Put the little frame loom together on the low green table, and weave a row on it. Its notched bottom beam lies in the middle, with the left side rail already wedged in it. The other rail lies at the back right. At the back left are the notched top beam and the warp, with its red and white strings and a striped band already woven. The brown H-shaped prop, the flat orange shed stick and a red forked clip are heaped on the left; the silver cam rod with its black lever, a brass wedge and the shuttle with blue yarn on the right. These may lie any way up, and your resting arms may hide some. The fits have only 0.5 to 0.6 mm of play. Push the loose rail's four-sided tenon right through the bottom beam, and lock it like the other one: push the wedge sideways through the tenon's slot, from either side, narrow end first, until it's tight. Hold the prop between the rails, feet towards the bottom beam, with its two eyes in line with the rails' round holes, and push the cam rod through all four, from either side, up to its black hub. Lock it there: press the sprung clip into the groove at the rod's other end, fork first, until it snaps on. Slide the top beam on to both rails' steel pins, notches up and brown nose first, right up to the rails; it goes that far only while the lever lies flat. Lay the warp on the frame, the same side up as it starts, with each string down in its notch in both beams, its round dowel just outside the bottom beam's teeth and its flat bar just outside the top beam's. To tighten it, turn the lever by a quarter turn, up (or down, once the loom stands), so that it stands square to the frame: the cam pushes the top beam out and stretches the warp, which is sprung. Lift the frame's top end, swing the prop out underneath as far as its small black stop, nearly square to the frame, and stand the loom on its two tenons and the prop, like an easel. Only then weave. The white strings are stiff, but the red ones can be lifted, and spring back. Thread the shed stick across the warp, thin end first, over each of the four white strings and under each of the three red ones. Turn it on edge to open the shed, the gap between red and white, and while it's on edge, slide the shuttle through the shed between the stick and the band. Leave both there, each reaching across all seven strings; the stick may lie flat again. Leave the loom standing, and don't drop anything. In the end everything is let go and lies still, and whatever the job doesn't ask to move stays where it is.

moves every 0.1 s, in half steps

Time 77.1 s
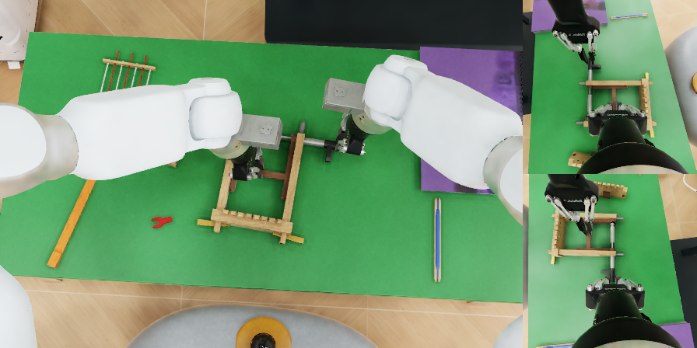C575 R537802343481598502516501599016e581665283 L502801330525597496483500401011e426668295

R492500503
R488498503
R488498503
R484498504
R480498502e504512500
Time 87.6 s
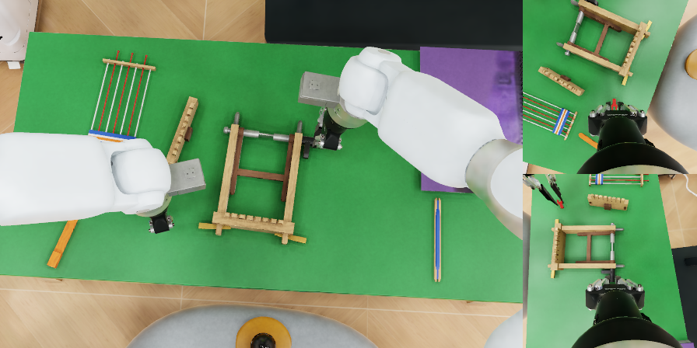C575 R526802344479598500514503599016e580673283 L458802309500600500525500403021e408654287

L500514498e534488515
L502510500e544478518
L496502502
L496502502
L496502502
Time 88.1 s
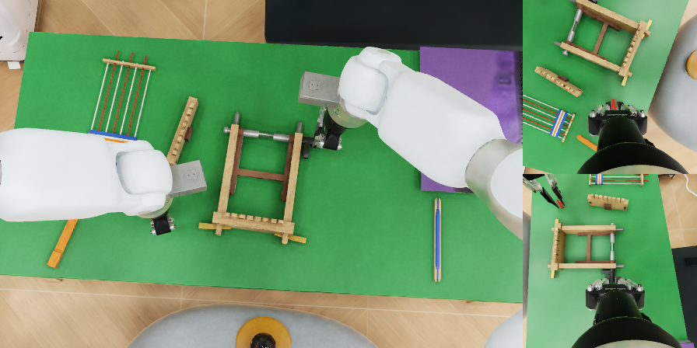C575 R526802344479598500514503599016e580673283 L459803308500600500526499403021e413652289

L496502502
L496502502
L496502502
L496502502
L496502502
L498502502
L498502502
L496502502
L496502502
L496502502
L496502502500500502478
L496502502500500502478
L498502502500500500486
L502502498500500500491
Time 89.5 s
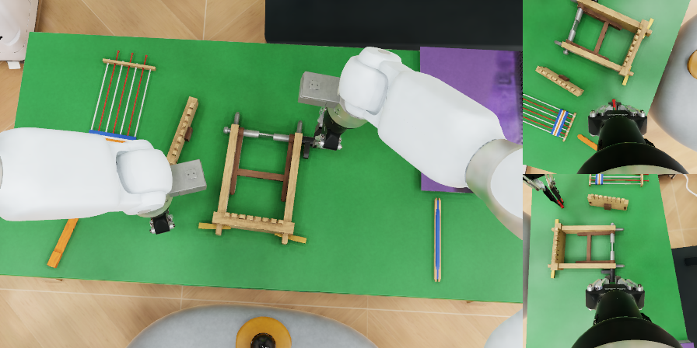C575 R526802344479598500514503599016e580673283 L458803309500600500526500403009e413651290

L502502498500500500491
L500502498500500500491
L500502498
L502500498
L502500498
hold
L500484498500502500491
L500466498500504500491
L500466500500522500491e532446501
L500476500500540500491e553444505
L494488497500558502491
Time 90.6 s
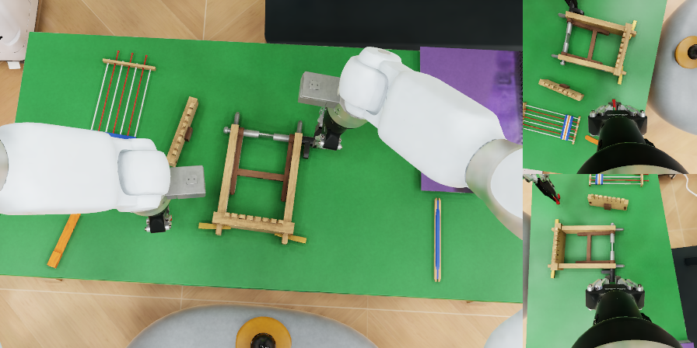C575 R526802344479598500514503599016e580673283 L459798308500600500504500400009e419644290

L491494495500568502491
L493498493498574502491
L493500495498576500491
L492500497500576500491e516492500
L490500497500574502491e504496500
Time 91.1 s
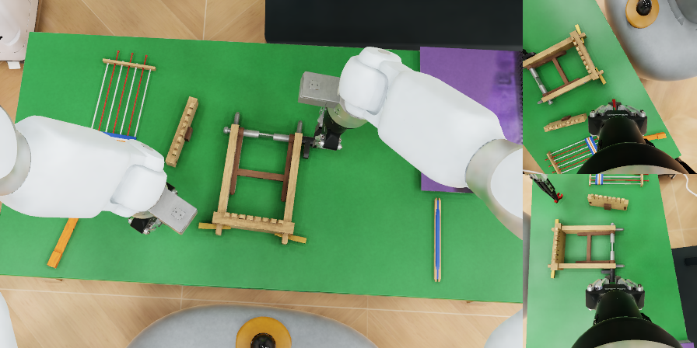C575 R526802344479598500514503599016e580673283 L457799308500600500445500417009e427639291

L497500492498574500491
L497500492498574502491
L494500497500574502491e506496499
L493500495500576500491e490500499
L499500492500568498491
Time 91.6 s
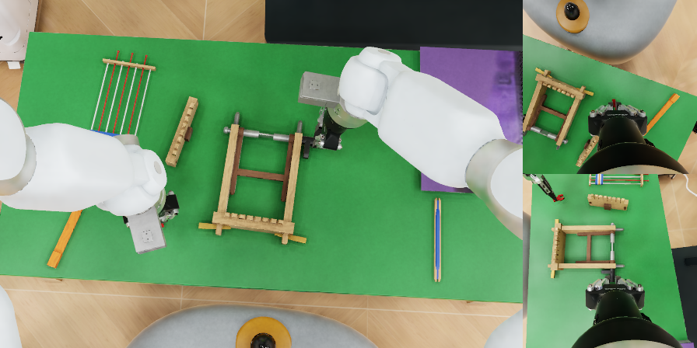C575 R526802344479598500514503599016e580673283 L456799307499600500404499472009e430638291

L501500492498562500491
L498500496500546502491e488504499
L496498502500532502491e468508497
L504498498500514498491
L508498499
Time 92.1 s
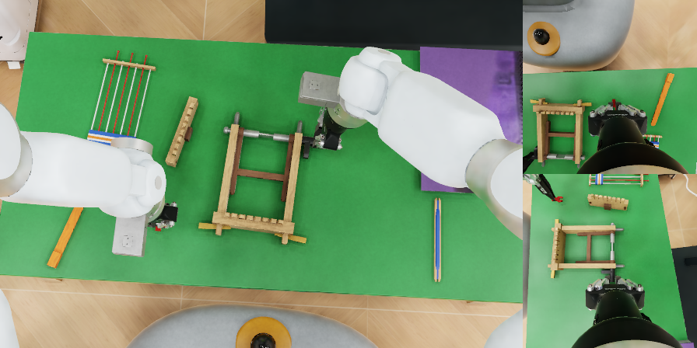C575 R526802344479598500514503599016e580673283 L456800305499600500400499509009e428639291

L504498502
L504498502
L504498502
L502498502
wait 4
L502506502
L502512502
L500514500
L500514502e480522502
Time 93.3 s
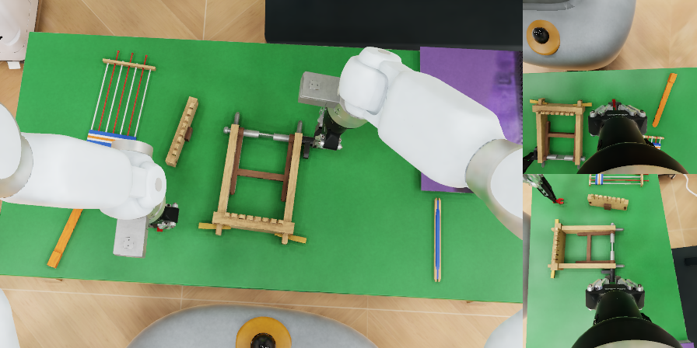C575 R526802344479598500514503599016e580673283 L456801305499600500400499509009e428641291

L500514502e476524500
L502512500
L500508498
L498504500
hold
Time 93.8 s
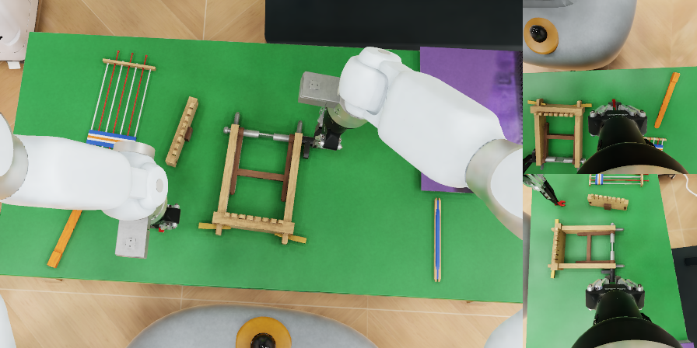C575 R526802344479598500514503599016e580673283 L457803305500600500400500509009e425643292

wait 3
L498502500500500500514
L498500500500500500511
L500500500500498500509
L500500500
hold
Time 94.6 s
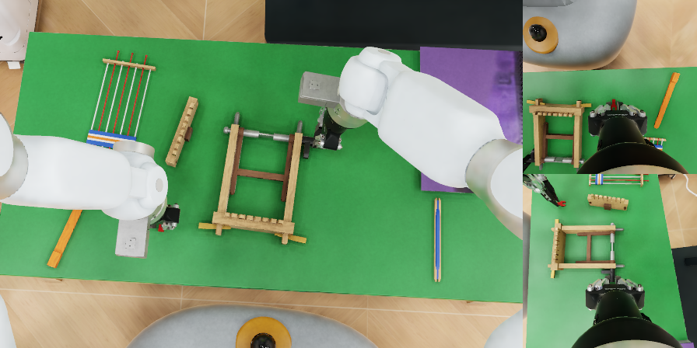C575 R526802344479598500514503599016e580673283 L456803305499600500400499508019e425643292

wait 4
L500484496
L499466494
L499466486512502499500
L498478478524502498500
L496494458542502498500e473510495
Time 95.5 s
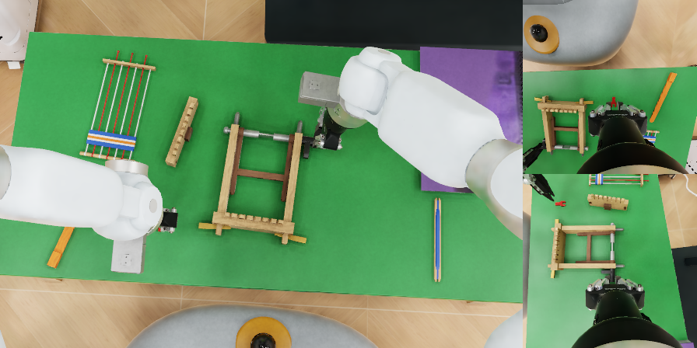C575 R526802344479598500514503599016e580673283 L457797306501599517400499508019e421641289

L497504456558500496500e485552512
L500510442558500494500
L497510448558502494500
L498504462546502497500e307698428
L495490492544494493500e313682407
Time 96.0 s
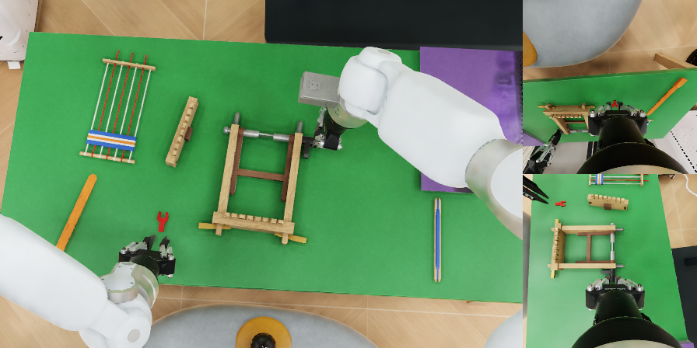C575 R526802344479598500514503599016e580673283 L457798300505583555401498512019e408662288

L494486501534492494500e380622426
L490492499518492496500e439566456
L497502490
L506498499
hold
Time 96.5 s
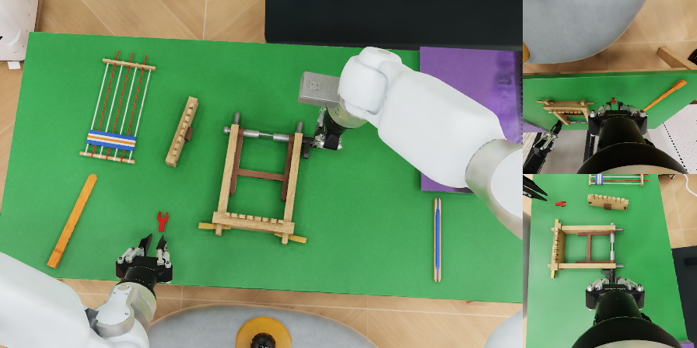C575 R526802344479598500514503599016e580673283 L456797300505576565400499508019e395676280

L504498498
hold
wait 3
L501508510
L500516518500504500500
L499524524e471524473
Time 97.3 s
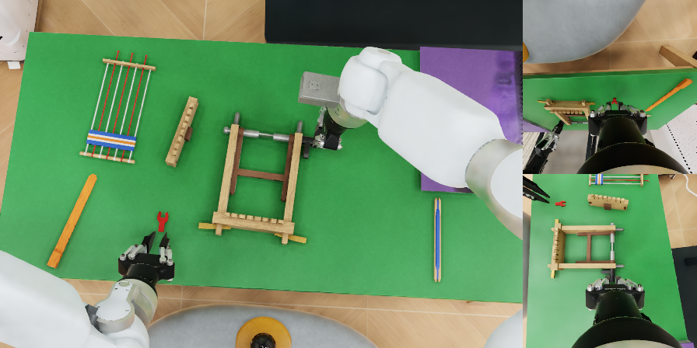C575 R526802344479598500514503599016e580673283 L457798302507576564401500511019e394676280

L497526524e464532466
L496522519
L499516514500500500500
L499512508e477522474
L499508506e470526467
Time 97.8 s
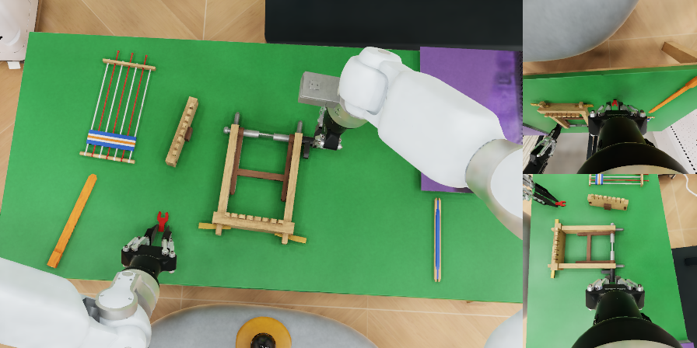C575 R526802344479598500514503599016e580673283 L457802306507576564401500511019e389682274

L496506502
L498504502
hold
hold
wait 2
L498502500500500500480
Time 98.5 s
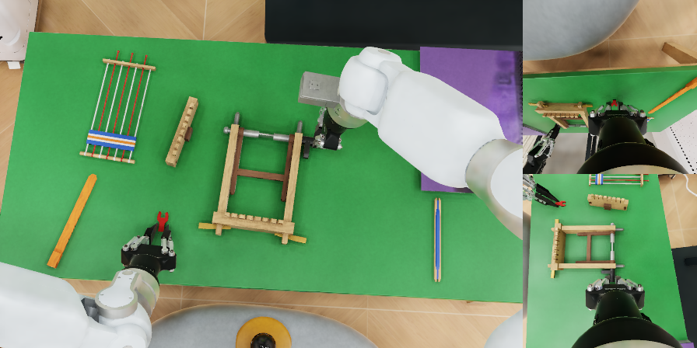C575 R526802344479598500514503599016e580673283 L457803306507576564401500511015e387684272

L498502498500500500480
L500500498500500500488
L500500498500500500491
L500500498500500500491
L500500498500500500491
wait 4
L504480504498500500491
L507462509496498500491
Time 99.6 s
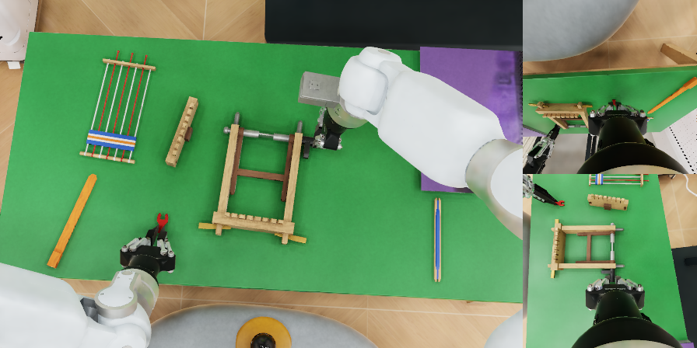C575 R526802344479598500514503599016e580673283 L457801306506577563401499510009e387683272

L518456534482482500491e492480497
L530460553468466499491e509486511
L545458582461454492491
L544466590457448488491
L536470597456446482491
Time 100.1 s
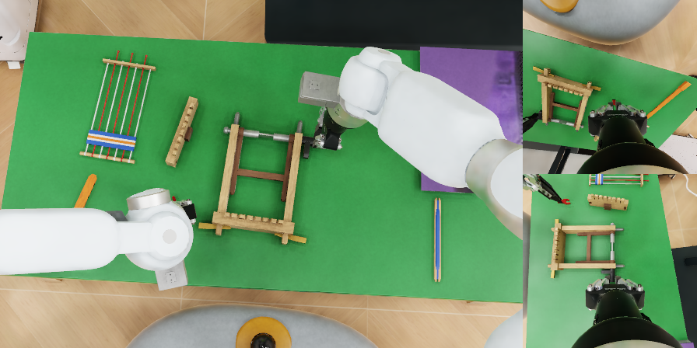C575 R526802344479598500514503599016e580673283 L463796314493596528403500475009e391680276

L534474593456444478491
L527478588455442475491
L529480583457442472491
L524486578458442468491
L528488576460442464491
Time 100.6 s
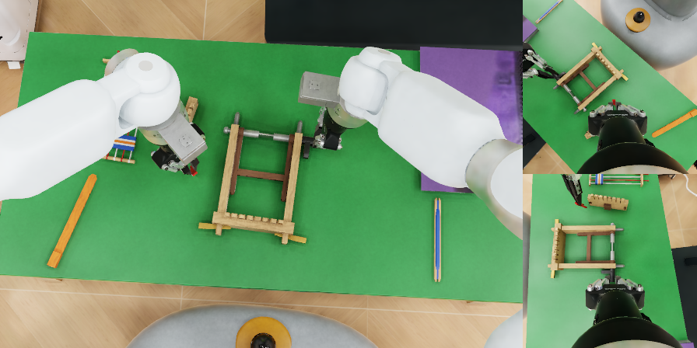C575 R526802344479598500514503599016e580673283 L471792328511599489424501436009e399683282

L528488572464440460491
L529488569467440455491
L531488567473442453491
L535490567477442450491
L536490559483450455491
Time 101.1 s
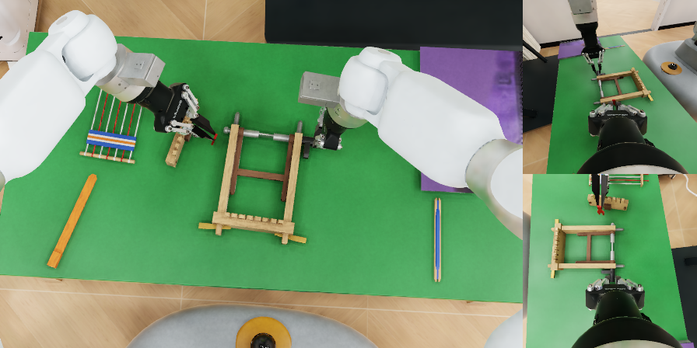C575 R526802344479598500514503599016e580673283 L481788344562576480469501405009e404696281

L532492553488458461491
L528500535493474475491
L519514524499486488491
L513508513502496496491
L507500507
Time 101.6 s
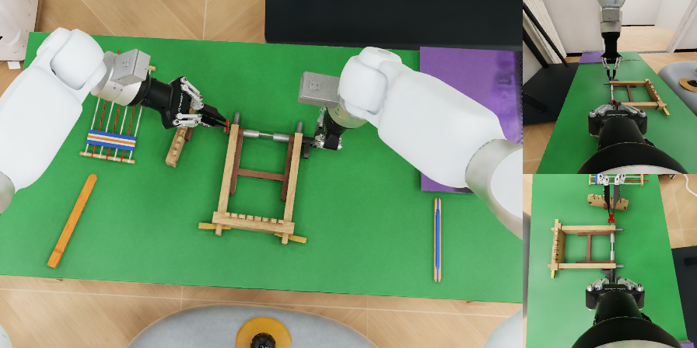C575 R526802344479598500514503599016e580673283 L486790350575565488485500401009e406703279

L503494506
L503494506
L503494506
L503494506
L500496504
L500498502
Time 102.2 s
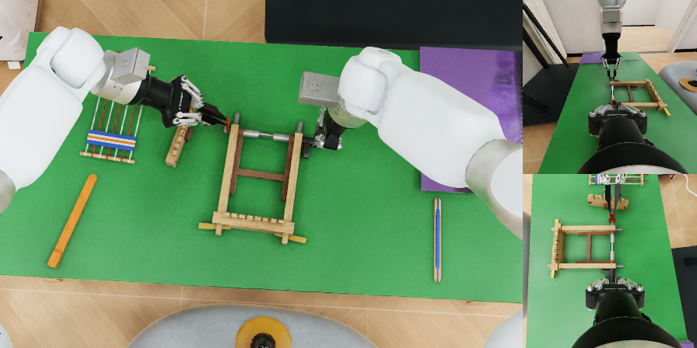C575 R526802344479598500514503599016e580673283 L486789350575565489485500401009e406703279

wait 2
L498504502500498496491
L498510502499498494491
L498518498
L500518498
L502510498
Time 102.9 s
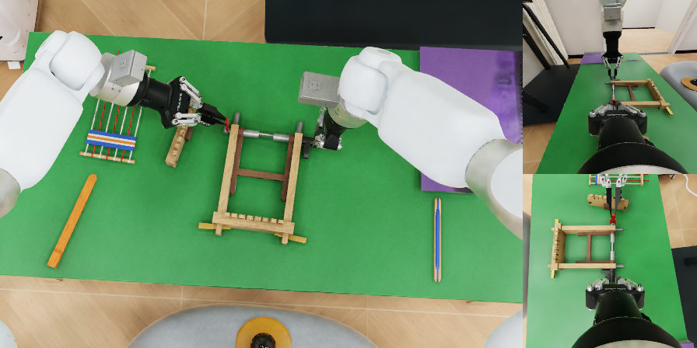C575 R526802344479598500514503599016e580673283 L486791351577563489486501401009e408705279

L500510498
L500512498
L502512498
L502510496
L502506496
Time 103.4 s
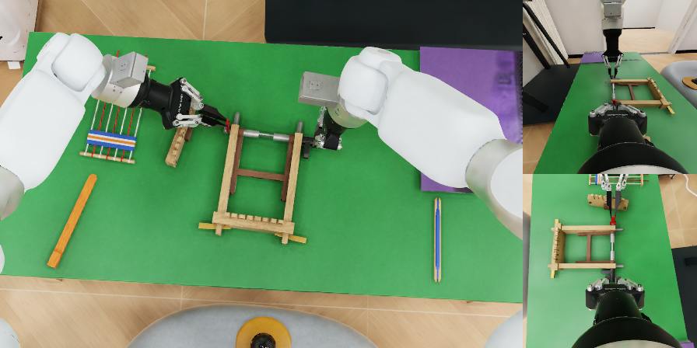C575 R526802344479598500514503599016e580673283 L486793351577563489486501401009e409706280

L502506496
L504504498
L504504498
L502506498
L498508498
L500506498
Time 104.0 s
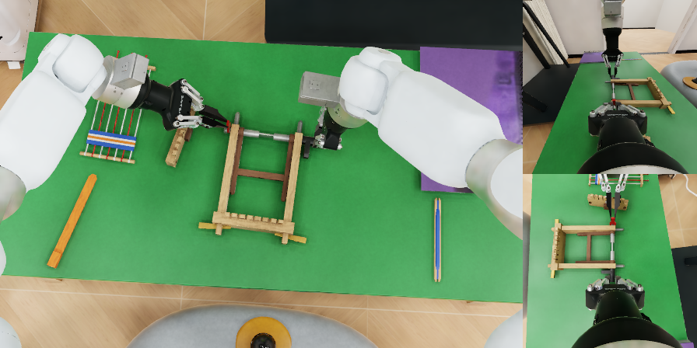C575 R526802345479598500514503599016e580673283 L486794351577563489486501401009e410706280

Le500492504
hold
hold
hold
hold
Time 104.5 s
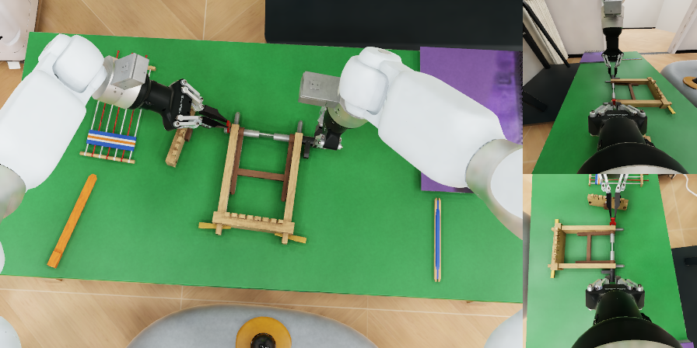C575 R526802345479598500514503599016e580673283 L486794351577563490486501401009e410705280

hold
hold
L500504500
L500506502
L500510502
L500512500
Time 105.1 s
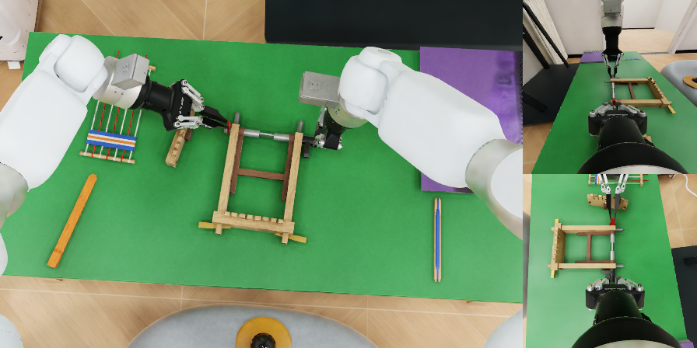C575 R527802345479598501514502599016e580673283 L487795351577562489486501401009e411706280

L500514500
L500516500
L500510500
L500504498
hold
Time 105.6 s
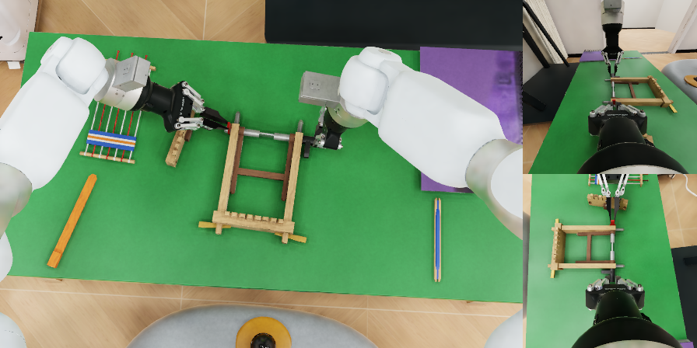C575 R527802345479598501514502599016e580673283 L487796351577563489486501401009e412706281

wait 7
L500502500500500500521
L500502500500500500521
L500502500500500500518
L498498504500500500505
L498496504
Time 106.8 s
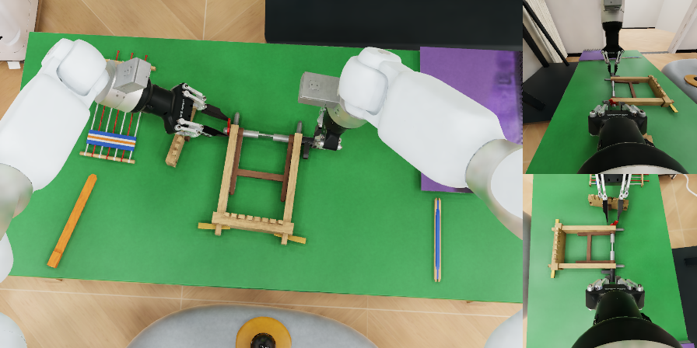C575 R526802344479598500514503599016e580673283 L486797351577563489486500401029e411706280

L500496502
L500496502
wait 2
L488488501
L476476500
L466466498501486506500
L467462493501472510500
